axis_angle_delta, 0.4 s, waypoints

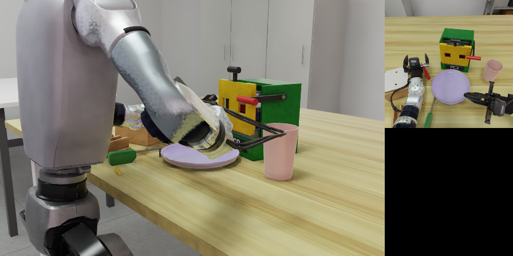R 205 -29 163, 22 97 8, -78 22 -58, 0. L 423 199 124, 97 20 12, -21 98 7, 84. Camera -265 -676 291, 61 76 -22, 78 -62 0

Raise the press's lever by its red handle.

right position: 9.0 -7.8 -1.2; rotation: 0.40 0.53 -0.75 29.4
